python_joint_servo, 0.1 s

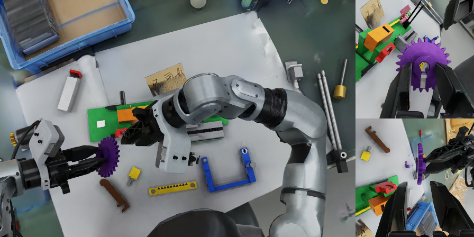R joints -89 -44 42 -4 15 -16 72, 239 62 246, -11 75 -65, 25 65 72, 27. L joints -61 90 -27 -3 -76 63 -71, 235 135 214, 2 -88 -48, -78 -31 55, 28. Camera 155 4 824, 17 -5 -98, -30 -95 0
right.servo_j([-1.558, -0.767, 0.740, -0.068, 0.266, -0.277, 1.253])
right.gripper.move(0.027)
left.servo_j([-1.072, 1.574, -0.470, -0.050, -1.332, 1.104, -1.234])
left.gripper.move(0.028)

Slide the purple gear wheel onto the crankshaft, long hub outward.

right.servo_j([-1.564, -0.747, 0.750, -0.067, 0.252, -0.268, 1.242])
right.gripper.move(0.026)
left.gripper.move(0.000)
